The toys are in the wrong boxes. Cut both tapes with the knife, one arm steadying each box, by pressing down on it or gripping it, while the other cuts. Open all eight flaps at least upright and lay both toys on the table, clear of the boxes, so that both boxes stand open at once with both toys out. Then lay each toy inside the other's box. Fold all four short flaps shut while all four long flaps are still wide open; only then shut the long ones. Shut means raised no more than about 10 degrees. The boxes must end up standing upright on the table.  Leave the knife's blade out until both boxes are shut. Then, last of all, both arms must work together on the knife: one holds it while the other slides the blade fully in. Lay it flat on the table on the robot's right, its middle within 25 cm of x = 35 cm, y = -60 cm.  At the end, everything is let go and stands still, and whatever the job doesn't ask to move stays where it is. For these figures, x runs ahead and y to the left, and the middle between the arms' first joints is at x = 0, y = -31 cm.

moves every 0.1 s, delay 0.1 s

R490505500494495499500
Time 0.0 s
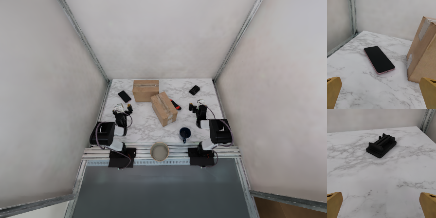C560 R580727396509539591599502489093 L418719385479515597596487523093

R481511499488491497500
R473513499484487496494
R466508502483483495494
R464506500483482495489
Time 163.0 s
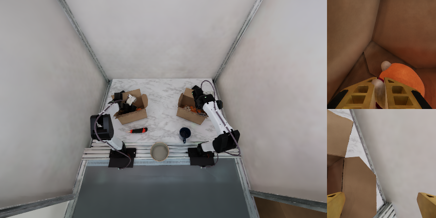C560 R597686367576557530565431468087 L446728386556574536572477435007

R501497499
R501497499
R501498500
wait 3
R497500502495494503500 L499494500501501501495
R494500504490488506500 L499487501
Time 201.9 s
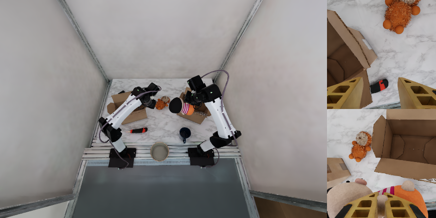C560 R545665365486589543592528473004 L480691370503594535594510467040

R525493524507503496497 L513506502500503507500
R525497530508504497497 L512507504500503507500
R530496537510506498497 L515509506500505508500
R521496535510504499497 L512507505500504507500
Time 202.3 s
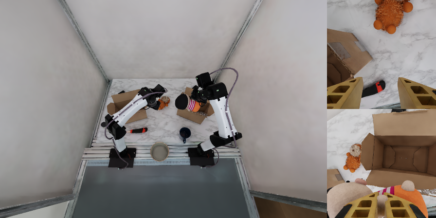C560 R556663370491588547591526468004 L487695370500594533591513462040

R519504535510504498497 L508510507501505508500
R520513536510504498497 L507512509501506508500
R526518539511506498497 L508516511502507509500
R519511536511505498497 L507512510502506507500
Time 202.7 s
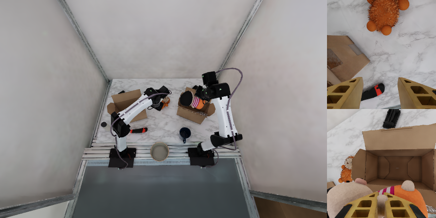C560 R565666376497586551589525463004 L491700372496595530589517457040

R516513533511504498497 L508513513503507506500
R516519530510504497497 L508514517504508506500
R522530527507506496497 L509520519503509507500
R518521525507505496497 L507517517503507507500
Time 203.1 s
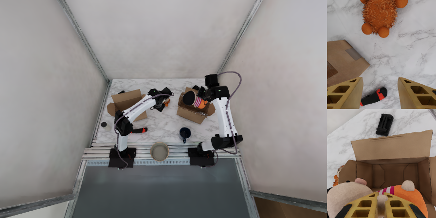C560 R571674380501585553588525459004 L493706374494595530584521451040

R513523521505504496497 L506520517503507507500
R510523516504504496497 L505518517503507506500
R509528511502504495497 L504519518503507506500
R509524510501504495497 L502519516503506507500
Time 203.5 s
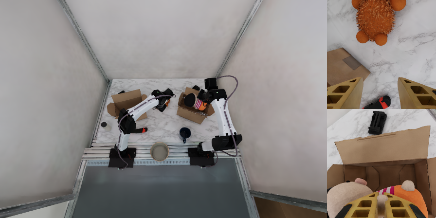C560 R575683382504586551587522456004 L496713377491595530580524445040

R508513513504504496497 L500519514502505507500
R506504514505503497497 L498517513502505507500
R505500514506503498497 L497517512502504506500
R505500512505503498497 L496515511502503506500
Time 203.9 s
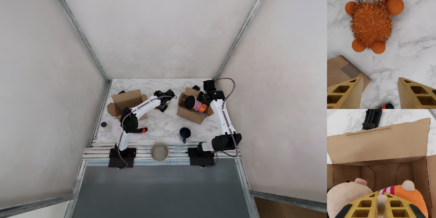C560 R575688382507587549587519454004 L497718380490595531576527441040

R505501511505503498497 L496514510502502506500
R505501511504503498497 L496514509501502506500
R504501510504502498497 L495514509501502506500
R503499508503502499497 L495513509501502506500
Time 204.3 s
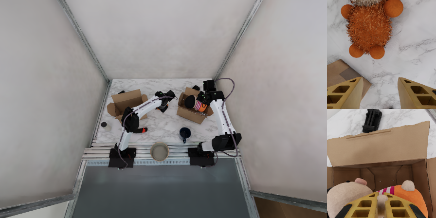C560 R576688383508586551587519454004 L498721381489594531574529439040

R501501505 L495511508501501505500
R501501503 L494508507501501505500
R500502501 L494506506502500504500
R499502500 L494504506502500504500
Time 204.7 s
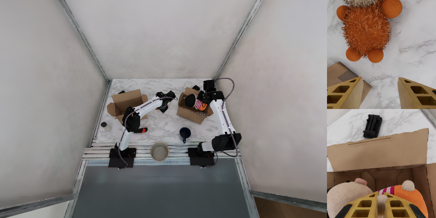C560 R577687384510584554586520454004 L498723382488594531572530437040

R499503499 L493504505502500504500
R499502500 L493504505501500504500
R499502500 L493504504501500504500
R499502500 L494503504501500503500
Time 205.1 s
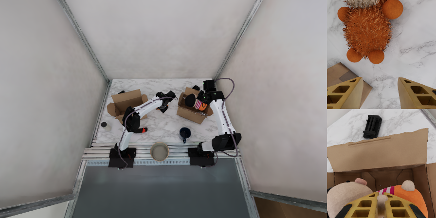C560 R577687385510584554586520453004 L498723382487594532572531437040

R499502500 L494503503
R499502500 L496503502
R499502500 L497502502
L498501502
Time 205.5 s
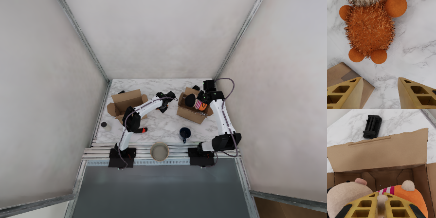C560 R577687385510584554586520453004 L497724383485593532571533437040

hold
hold
hold
hold
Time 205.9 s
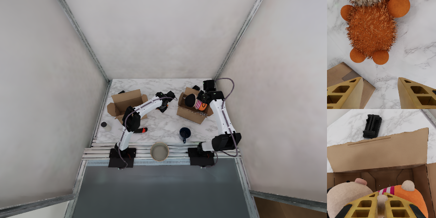C560 R577688385510584553586520453004 L497724383485593532571533438040

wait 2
R501509503501500500497 L500506503500498500500
R502518506501501500497 L499513506500497501500
R502529509502501500497 L498519508500496501500
R501531511505501500497 L497522510500496501500
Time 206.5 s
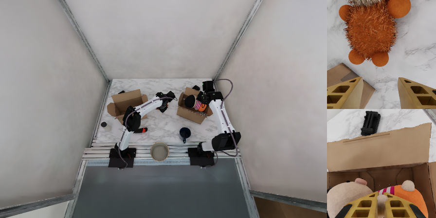C560 R577692384510585551586519452004 L497726384484593532571533438040

R501531513507501501497 L497521510501497500500
R501529513508501501497 L498519510501497499500
R501526512509501501497 L498518509
R501525512509501501497 L499518510
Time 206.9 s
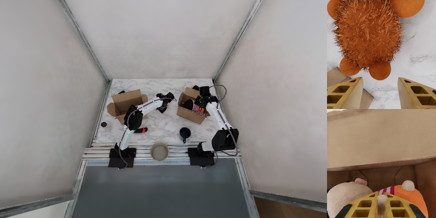C560 R577707385510587549586517452004 L495734386482594531572534439040

R501512511509501501497 L500513507
R501509509508501501497 L502507505
R501509508507501501497 L502502502
R501513505505501500497 L502501502
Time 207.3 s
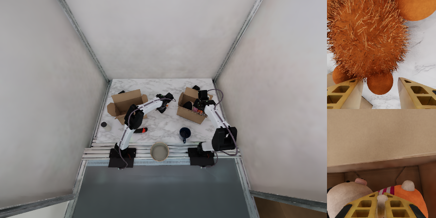C560 R577715385510586551586518452004 L494737388482593531573533441040

R501513503504501500497 L502501501
R501510505504500500497
R501509505503500500497
R501507505503500500497
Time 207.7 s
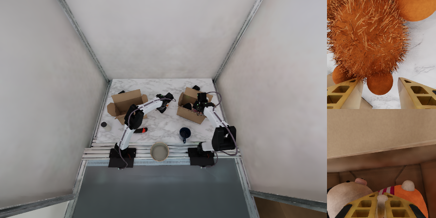C560 R577721385510585551586518452004 L495737388483593531573533441040

R501507504
R501508504
R501509504
R501509504
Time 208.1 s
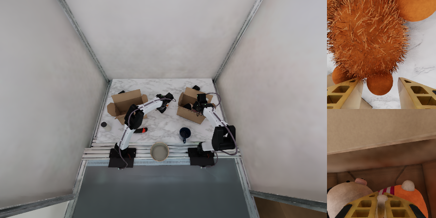C560 R577723385510585551586519452004 L495738388483593531573533441040

R501507504
R501503504 L501500500500501500460
R501501504 L500499500500501500460
R501500503 L500499500500500500476
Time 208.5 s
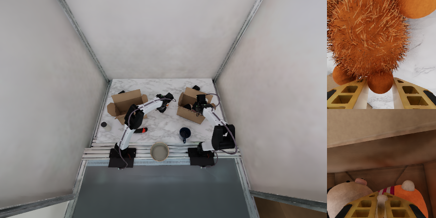C560 R577725385510585551586519452004 L495738388483593531573534440025

R501501502 L500499499500500500478
R501501502 L500499500500500499479
R501501502 L500499500500500499480
L500499500500500499480
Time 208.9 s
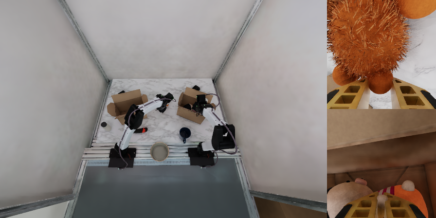C560 R577725385510585552586519452004 L495738388483593531573534440022

hold
hold
hold
hold
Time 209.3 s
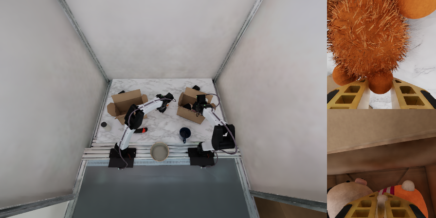C560 R577725386510584553585520452004 L495738388483593532573534440021

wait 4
L500498499
L500498499
L500498499
L500498499
L500498499
L500498499
L500498499
L500498499
L500498499
L500498499
L500498499
R499500499500500500532 L500490499
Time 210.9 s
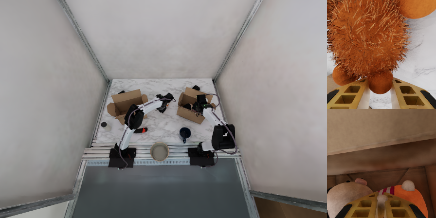C560 R577725386510584553585520452004 L495738388483593531573533440021

R499500499500500500532 L500482499
R500500499500500500522 L499470499500502501490
L497459498500503501490
L496448499501506500490
